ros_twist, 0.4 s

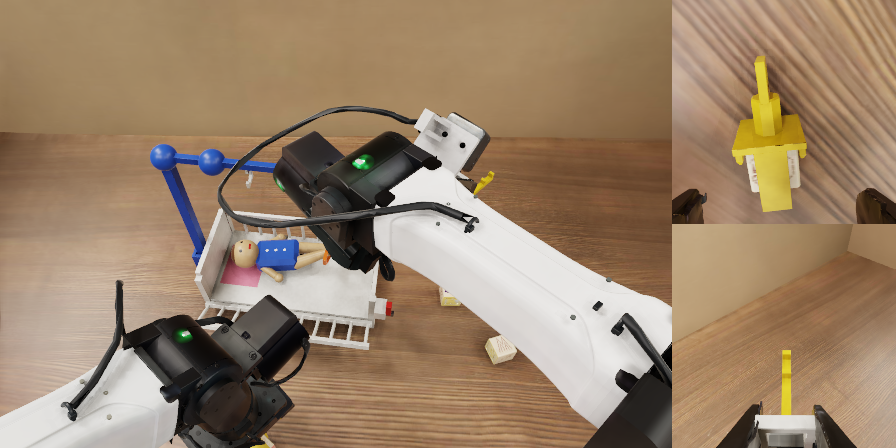R 385 -111 285, 67 -65 -36, -69 -72 1, 22. L 163 133 82, 9 1 -100, 72 -69 6, 61. Camera 7 -5 703, 60 6 -80, 5 -100 -4

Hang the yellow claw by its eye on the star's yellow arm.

right_twist: {linear: {x: 0.000, y: 0.000, z: 0.000}, angular: {x: 0.00, y: 0.00, z: 0.00}}
right_gripper: {position: 0.010}
left_twist: {linear: {x: -0.012, y: 0.020, z: -0.006}, angular: {x: -0.01, y: 0.13, z: 0.16}}
left_gripper: {position: 0.062}
